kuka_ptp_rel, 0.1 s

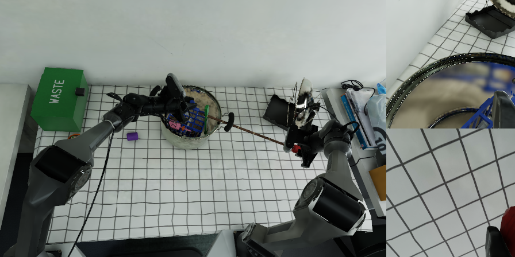R joints -37 94 -65 0 53 -104, 273 -514 135, 17 -15 -97, 89 -40 22, 30. L joints -32 127 -100 -87 34 100, 443 -139 175, 31 -87 -38, -94 -35 4, 18. Camera -1 12 864, 44 -19 -88, -10 -98 16

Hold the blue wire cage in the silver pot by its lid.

R: PTP_REL {A1 0.44, A2 -0.12, A3 0.13, A4 -0.14, A5 -0.03, A6 0.53}
R: GRIP(0.0)
L: PTP_REL {A1 -0.06, A2 -0.08, A3 0.14, A4 -0.19, A5 -0.07, A6 0.17}
L: GRIP(0.0)
